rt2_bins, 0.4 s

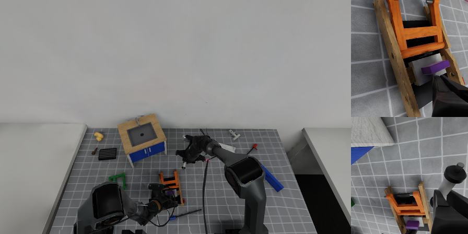R 338 -76 94, 4 28 -96, -12 -95 -28, 12. L 176 -4 30, 45 -48 -76, -22 -88 42, 0. Camera -78 -27 965, 63 1 -78, 1 -100 0

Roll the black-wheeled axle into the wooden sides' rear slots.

0 128 128 128 128 128 128 255 128 128 128 128 128 128 255
